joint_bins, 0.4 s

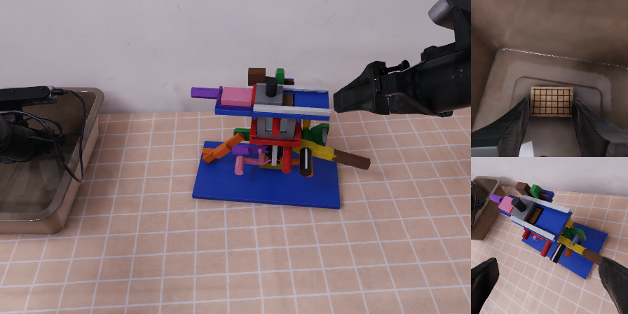R joints 6 88 -69 47 46 -37, 392 -145 234, 48 58 -66, 41 -81 -41, 100. L joints 13 127 -81 -21 12 23, 533 397 23, 60 8 -79, 12 -99 0, 43. Camera 14 18 543, 68 2 -73, -1 -100 -3

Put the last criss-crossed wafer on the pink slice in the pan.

128 128 128 128 128 128 255 120 109 112 149 156 102 102
